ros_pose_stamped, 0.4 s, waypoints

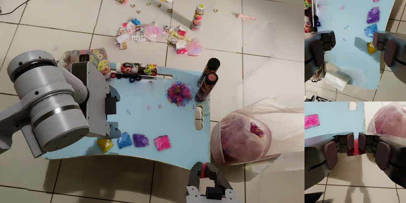R 384 -255 21, 71 -10 -70, -14 -99 0, 22. L 534 35 122, 17 -18 -97, -98 1 -18, 101. Base. Camera 276 -34 884, 37 -6 -93, -4 -100 5
right_pose: {position: {x: 0.3836, y: -0.2554, z: 0.0214}, orientation: {x: 0.920, y: -0.063, z: 0.385, w: 0.026}}
right_gripper: {position: 0.0222}
left_pose: {position: {x: 0.5345, y: 0.0346, z: 0.1223}, orientation: {x: 0.693, y: -0.710, z: 0.124, w: 0.001}}
left_gripper: {position: 0.1009}
base: {forward: 0.0000, left: 0.0000, turn_left: 0.000}

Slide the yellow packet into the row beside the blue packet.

right_pose: {position: {x: 0.3815, y: -0.2526, z: 0.0250}, orientation: {x: 0.922, y: -0.062, z: 0.381, w: 0.024}}
right_gripper: {position: 0.0225}
left_pose: {position: {x: 0.5345, y: 0.0344, z: 0.1223}, orientation: {x: 0.693, y: -0.710, z: 0.124, w: 0.001}}
left_gripper: {position: 0.1008}
